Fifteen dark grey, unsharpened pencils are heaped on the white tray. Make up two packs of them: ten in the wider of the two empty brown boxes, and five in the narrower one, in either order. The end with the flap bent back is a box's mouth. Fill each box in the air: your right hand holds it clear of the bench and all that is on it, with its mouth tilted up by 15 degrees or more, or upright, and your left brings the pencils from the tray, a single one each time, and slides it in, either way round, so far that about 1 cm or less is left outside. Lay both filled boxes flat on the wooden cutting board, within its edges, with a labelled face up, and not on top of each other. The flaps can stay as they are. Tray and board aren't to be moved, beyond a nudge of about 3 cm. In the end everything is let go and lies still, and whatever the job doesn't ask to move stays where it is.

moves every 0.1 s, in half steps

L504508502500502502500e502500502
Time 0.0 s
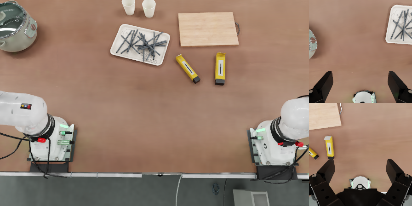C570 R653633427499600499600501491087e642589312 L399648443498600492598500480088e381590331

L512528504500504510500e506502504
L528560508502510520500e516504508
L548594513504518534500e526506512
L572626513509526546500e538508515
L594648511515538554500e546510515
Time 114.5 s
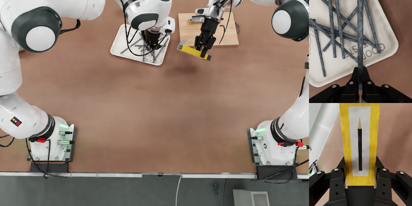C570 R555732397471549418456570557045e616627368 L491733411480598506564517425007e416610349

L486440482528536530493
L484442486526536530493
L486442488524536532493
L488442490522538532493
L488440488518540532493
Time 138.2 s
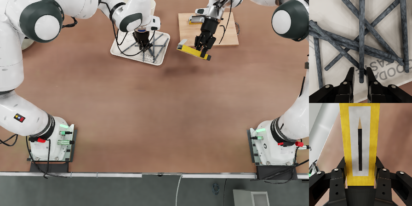C570 R555732397471549418456570557045e616627368 L483752422497600495572499431022e412617360

L496498496
L498498496
hold
hold
hold
hold
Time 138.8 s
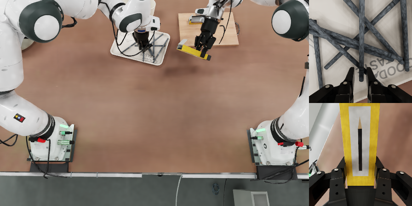C570 R555732397471549418456570557045e616627368 L482752422496600495572499430022e412617359

L500498500500502502478
L500498500500502502478
L500498500500502502480
L498500502500500502493
L498500502500500500493
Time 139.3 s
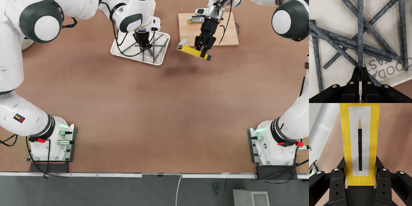C570 R555732397471549418456570557045e616627368 L483752421496600495571500430007e412616359

L498500502500500500493
L498494504
L498488504
L500470502502502502493
L502452500504504504493
L504430496508510508493
L506416490514516512493
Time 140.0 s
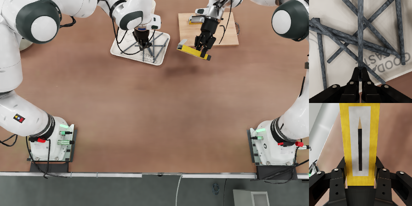C570 R555732397471549418456570557045e616627368 L482746420494600496570502429007e412614356

L506412486520524518493
L502414482528530524493
L498420480530532530493
L498424480532532532493
L498428482532532532493
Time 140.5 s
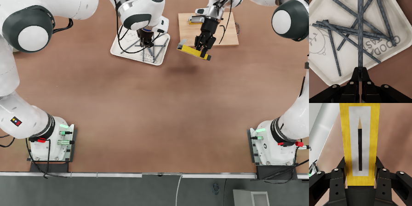C570 R555732397471549418456570557045e616627368 L484731415478597512554522419007e413606346

L498430488530534532493
L498430490528534532493
L500430490526534532493
L502426490522536532493
L504422488520538532493
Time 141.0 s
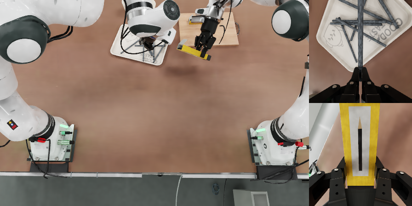C570 R555732397471549418456570557045e616627368 L483718410463588530531542415007e415602337

L508414486512542532493
L510406484506546532493
L514400482502548532493
L518394482498548530494
L524398482498546530493
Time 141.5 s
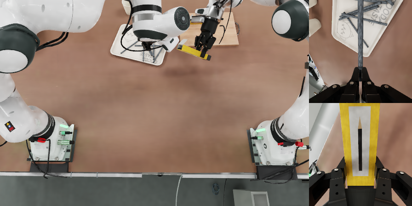C570 R555732397471549418456570557045e616627368 L483702403456580541500545411007e413599330

L530402484498544530493
L538422489500538526493
L546438495500532522494
L546462505502524514494
L544480515502518510493
